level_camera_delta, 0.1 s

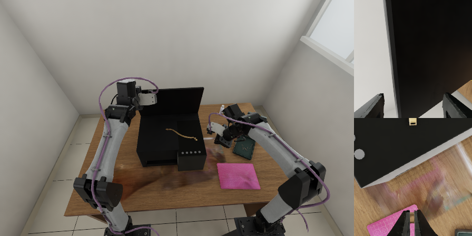R 193 662 429, -37 91 20, 42 -3 91, 3. L -198 470 580, -6 39 92, 2 92 -39, 49. Camera 898, -1 74 67, 100 1 0

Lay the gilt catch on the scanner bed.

R496496495497500503497 L500500500500500500499
